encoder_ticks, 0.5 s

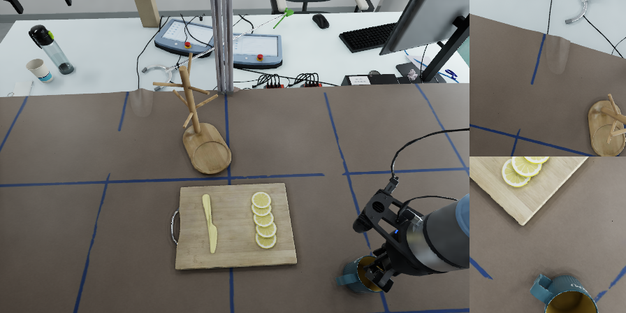R joints 30 -85 134 -98 109 25, 295 -301 200, 0 0 -100, 69 -73 0, 40. L joints -78 -153 -72 -58 -135 -32, 761 340 475, -1 0 -100, 25 -97 0, 88. Camera 230 -11 759, 51 -2 -86, -5 -100 0
2387,1082,3574,928,3289,2330,40,1155,308,1227,1384,515,1679,88

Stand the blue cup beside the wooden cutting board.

2375,921,3514,1147,3285,2481,40,1155,308,1227,1383,515,1678,88
